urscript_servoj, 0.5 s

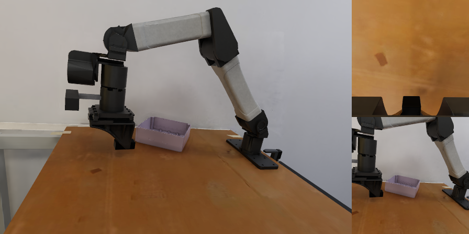R joints 3 131 112 -70 0 -7, 407 20 44, 2 0 -100, 17 -98 0, 22. Camera 449 517 271, -30 -91 -28, -95 27 14
servoj([0.0605, 2.2951, 1.9610, -1.2172, 0.0008, -0.1145])
rq_move(180)

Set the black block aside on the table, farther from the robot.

servoj([0.0476, 2.3533, 1.9302, -1.1656, -0.0021, -0.1166])
rq_move(76)
